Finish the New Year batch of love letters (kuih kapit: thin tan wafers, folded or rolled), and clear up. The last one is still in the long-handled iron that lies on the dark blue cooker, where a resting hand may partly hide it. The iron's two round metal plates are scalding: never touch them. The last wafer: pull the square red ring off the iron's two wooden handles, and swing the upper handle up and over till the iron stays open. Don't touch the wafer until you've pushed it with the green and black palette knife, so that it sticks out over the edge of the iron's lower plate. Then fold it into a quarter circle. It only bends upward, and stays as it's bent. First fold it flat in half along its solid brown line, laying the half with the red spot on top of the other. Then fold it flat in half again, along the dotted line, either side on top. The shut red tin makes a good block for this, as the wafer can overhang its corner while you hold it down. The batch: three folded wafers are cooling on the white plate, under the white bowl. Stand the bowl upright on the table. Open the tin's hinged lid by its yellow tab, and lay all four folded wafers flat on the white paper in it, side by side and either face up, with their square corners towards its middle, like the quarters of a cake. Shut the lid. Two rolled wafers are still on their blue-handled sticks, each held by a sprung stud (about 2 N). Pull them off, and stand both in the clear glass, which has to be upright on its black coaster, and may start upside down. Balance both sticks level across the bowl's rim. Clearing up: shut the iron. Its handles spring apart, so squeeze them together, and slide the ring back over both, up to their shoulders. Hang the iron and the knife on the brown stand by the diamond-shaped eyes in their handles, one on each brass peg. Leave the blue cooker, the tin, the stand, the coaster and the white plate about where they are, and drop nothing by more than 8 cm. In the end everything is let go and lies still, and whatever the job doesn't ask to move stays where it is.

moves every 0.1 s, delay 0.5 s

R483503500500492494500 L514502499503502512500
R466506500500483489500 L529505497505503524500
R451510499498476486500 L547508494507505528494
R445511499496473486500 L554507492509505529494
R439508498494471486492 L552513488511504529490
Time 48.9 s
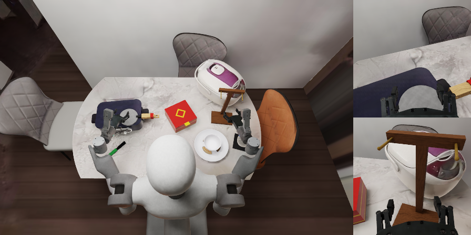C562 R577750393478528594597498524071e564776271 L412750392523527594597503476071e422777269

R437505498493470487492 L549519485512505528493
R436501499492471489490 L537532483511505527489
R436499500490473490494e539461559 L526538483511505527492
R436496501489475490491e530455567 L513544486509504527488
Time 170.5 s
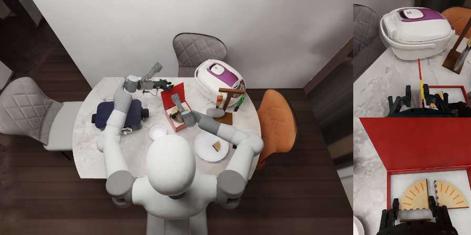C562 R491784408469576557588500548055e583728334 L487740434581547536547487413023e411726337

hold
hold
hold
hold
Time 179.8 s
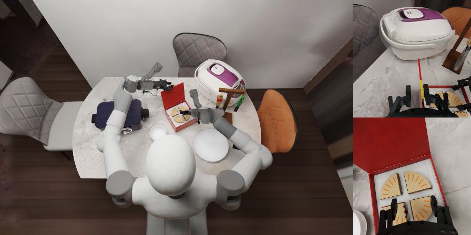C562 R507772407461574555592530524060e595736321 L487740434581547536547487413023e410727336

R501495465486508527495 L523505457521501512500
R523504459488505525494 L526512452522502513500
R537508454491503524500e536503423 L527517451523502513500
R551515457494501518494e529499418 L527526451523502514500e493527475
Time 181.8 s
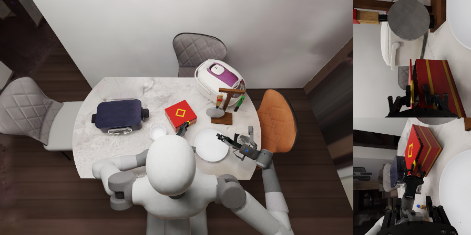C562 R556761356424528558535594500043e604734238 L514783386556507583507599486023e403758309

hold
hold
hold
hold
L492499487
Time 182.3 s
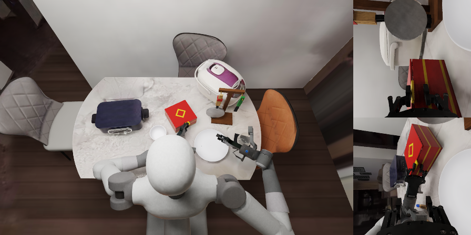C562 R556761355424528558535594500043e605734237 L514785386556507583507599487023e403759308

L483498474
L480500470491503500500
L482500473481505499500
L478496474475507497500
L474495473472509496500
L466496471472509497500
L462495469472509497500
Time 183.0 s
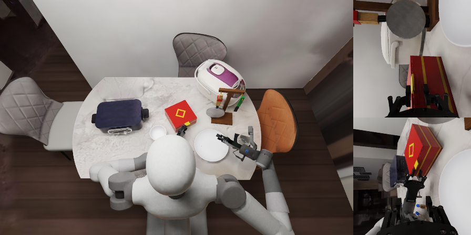C562 R556761355424528558535594500043e605734237 L509785379556509582507599485023e398757305

L458497466472509497507
L455498465472509497507e475456466
L453500464472508498507e482460468
L452502463471508498500
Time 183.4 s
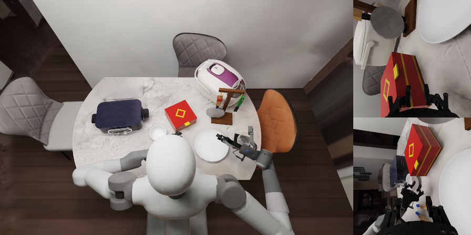C562 R556761355424528558535594500043e605734237 L500787366566537565505584446023e384745298

L453503464471508498500
L454502467472508498500
L462502474477507499500
L470501482482505499500
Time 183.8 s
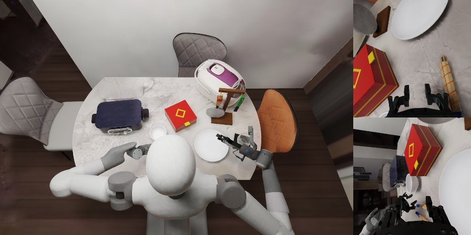C562 R556761355424528558535594500043e605734237 L484788350576556533498552415029e372727287

L485499492491502499500
L495500501
hold
hold
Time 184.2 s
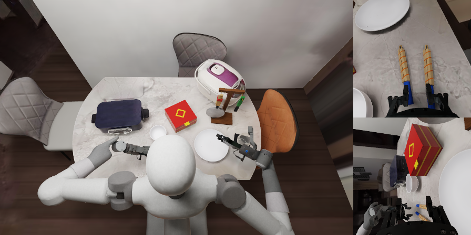C562 R556761355424528558535594500043e605734237 L466789333580560496486512402031e368717280

hold
hold
L502509501
L503519500500501500500
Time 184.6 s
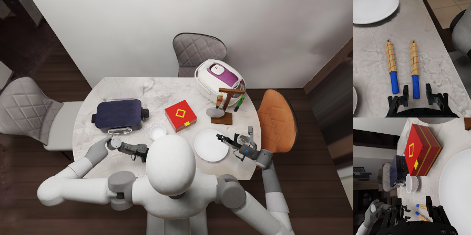C562 R556761355424528558535594500043e605734237 L461789330580559487483500401031e368717280

L506524497
L508524498
L507518497
L505513497
L502506498499500500469
L501502498499500500469
L500501499499500500480
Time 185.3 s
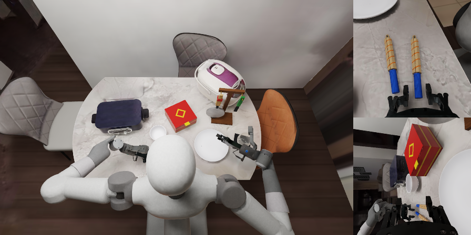C562 R556761355424528558535594500043e605734237 L462796330580559487483501401031e369720282

L500501499500500500487
L500501499500500500487
L500501498500500500487
L500501498
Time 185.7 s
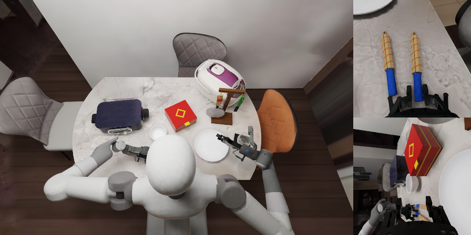C562 R556761355424528558535594500043e605734237 L464800330580559486483501401017e370723284

L500501498
L500501498
L500501498
L500501498
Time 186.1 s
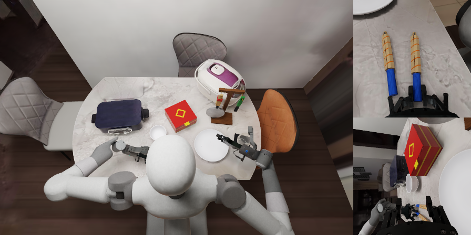C562 R556761355424528558535594500043e605734237 L464800330580559487483501401014e370723284

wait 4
L500486499
L500472499
L517462512501494494490
L533462521501488488490
L545470524501489488490
L551479525501492490490
L556481526501493491490
L557482527501493491490
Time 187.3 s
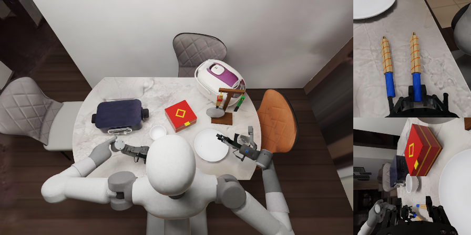C562 R556761355424528558535594500043e605734237 L465794329581558487485499401014e369721283

L557482527501494491490e522540525
L555483527501493492490e527542524
L553484526501493492490
L551484525501494492490
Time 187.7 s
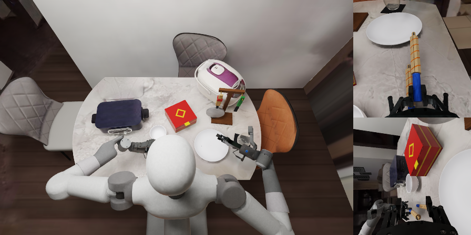C562 R556761355424528558535594500043e605734237 L482785339589546500500501400014e372726287

L540487521500495493490
L531488516500495494490
L516492509500497497490
L506495503
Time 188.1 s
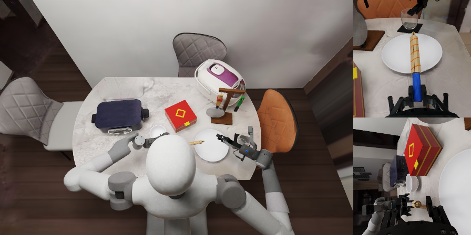C562 R556761355424528558535594500043e605734237 L505779349593536510510501401014e380741296

L500498502
L500497502
L500497502
L500497502
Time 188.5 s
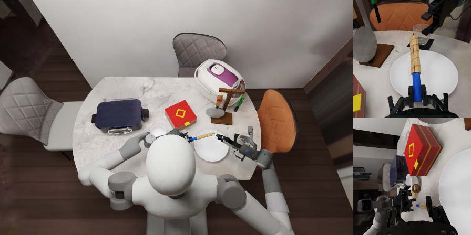C562 R556761355424528558535594500043e605734237 L520775355594528517518500402014e390750303

L500497502
L500497502
L500498502
L500498502
L500498502
L500498501
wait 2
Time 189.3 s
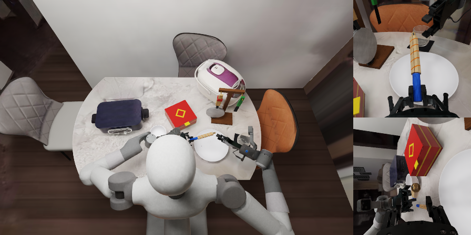C562 R556761355424528558535594500043e605734238 L520774356595528517518499402014e390751303

R495505505500500501500
R490509510
R486509512e511496516
R484507512500499501500e511495516
R483507509
R485506510
R489504508
R492503506
R496502503499500500469
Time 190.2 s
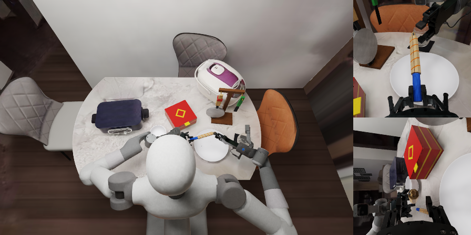C562 R552764359424528558534594501043e607733241 L520774356595528517518499402014e390750304

R499501501499500500469
R500500501500500500479
R500500500500500500492
R500500500500500500492
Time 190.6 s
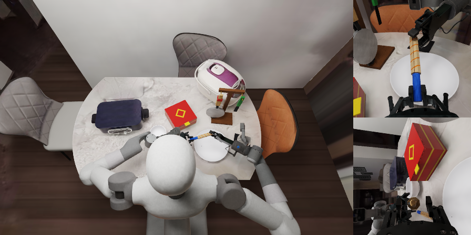C562 R547766363423527558534594501043e610733246 L520774356595528517518499402014e390750304

R500501500500500500493
R502500501 L499501500
R504499501 L497502500
R509497502 L493503499
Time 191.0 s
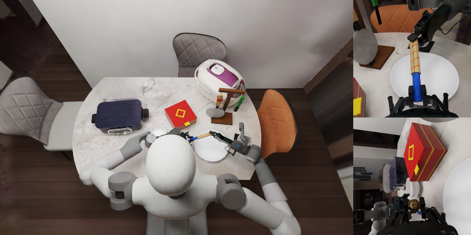C562 R546766364423527557534594500020e610733247 L520774356595528517518499402014e390750303

R513497503 L489505498
R517496504 L486507497
R519495504 L484507496
R520495504 L483508496
R519495504 L483508497
R518495504 L485507497
R518495504 L485507497
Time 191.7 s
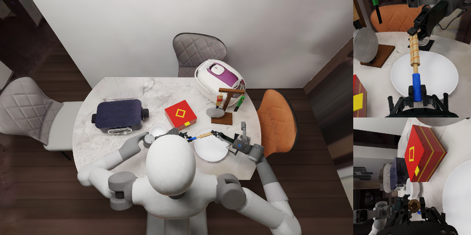C562 R549765364423527557534594500020e611733248 L517775356595528517518500402014e388749302

R515496503 L487507497
R512497503e505490502 L490506498
R506498501e504490501 L495504498
R503501500 L497503499
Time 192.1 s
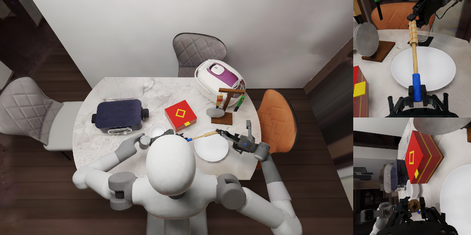C562 R556762365423527557534594500020e611732248 L511777354595527517518500402014e385747298

L499503499
L499502499
L499502499
L499502499
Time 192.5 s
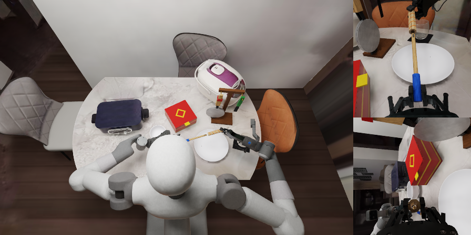C562 R561760367423527557534594500020e613730249 L507778354595527517518500402014e382745296

L500502499
L500502499
L500502499
L500502499
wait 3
R514497500503499489490 L484500504499498502490
R529493500506498479490 L469498509499495505490
R541486501509498473490 L451494514498493508490
R547484501509497471490e503487497 L442490516497492508490
R550481501509497470490e505483498 L436489519498491509490
R549483500508497469490 L436489518498492509490
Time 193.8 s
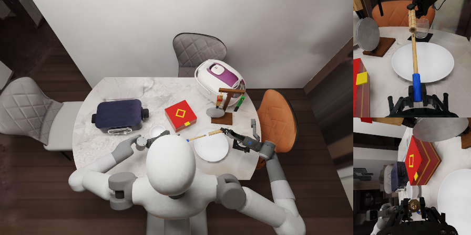C562 R564761366424532557539592501020e613728249 L505779354594528518519499402014e380742294

R546486501509497470490 L436489518498491509490
R540487502509497470490 L434491520498490510490e491470478
R532495501509497470490e500483489 L442497517497490511490e494477482
R524500500509496470490e498482485 L451504514496489511490
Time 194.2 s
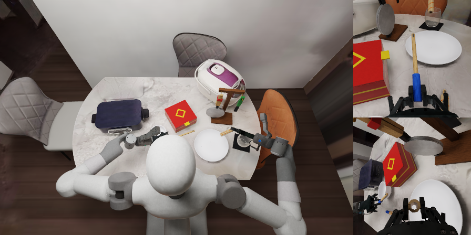C562 R580756366437551559569571512020e613726248 L486777359589538525528497404014e374732288

R513514496505497477490 L471513508497491508490
R504520497504498484490 L485519505498494506490
R501515498501499492490 L496514500498497503490
R498506498 L499505499
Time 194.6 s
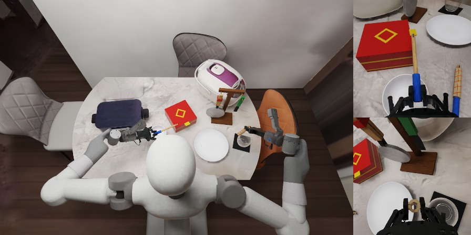C562 R599751367462567564592531522020e614722246 L461774367579551534540499408014e369719280

hold
hold
hold
hold
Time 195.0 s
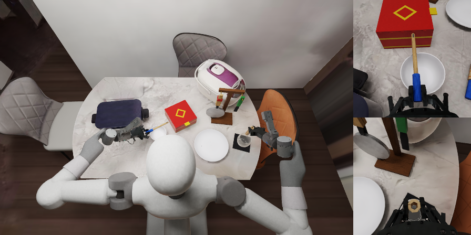C562 R605755367481570569596501526020e613718242 L450779370569560540550500413014e368716277

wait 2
R500512500 L500504500
R500524500 L499509500
R501535498 L498512500
R502539498 L499513500
R501539498e498508499 L499512500
R501537498e498509501 L499511500
